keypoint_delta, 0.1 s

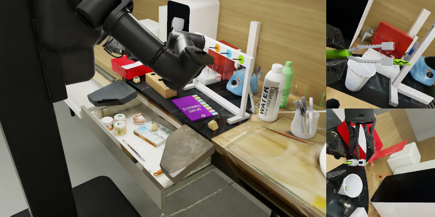R 7 545 1391, -18 48 86, 97 23 7, 25. L -31 617 1522, 88 37 28, -15 80 -58, 18. Camera 737, -1 52 85, 100 1 0

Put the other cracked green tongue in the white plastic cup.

R496507511511503501487498499 L500500500503486510497514490
